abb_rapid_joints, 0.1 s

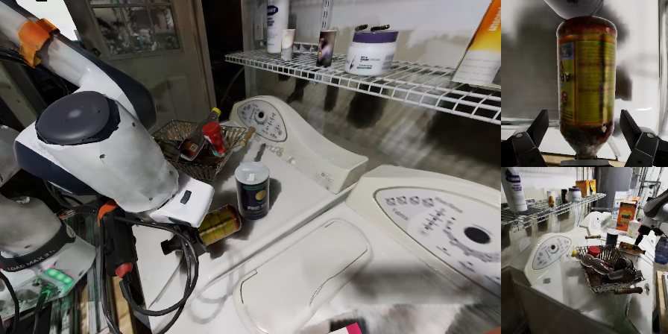R joints -22 -17 -21 -158 19 142 -50, 318 -223 46, 22 21 -95, -9 -97 -24, 86. Camera 277 -535 440, 43 67 -61, 82 -57 -4
MoveAbsJ [-22.1,-17.0,-21.4,-157.6,19.4,141.7,-50.4], vmax, fine, tool0;
g_MoveTo 86.1;

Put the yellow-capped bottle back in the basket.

MoveAbsJ [-20.1,-15.2,-22.3,-158.9,22.9,146.0,-54.0], vmax, fine, tool0;
g_MoveTo 86.3;
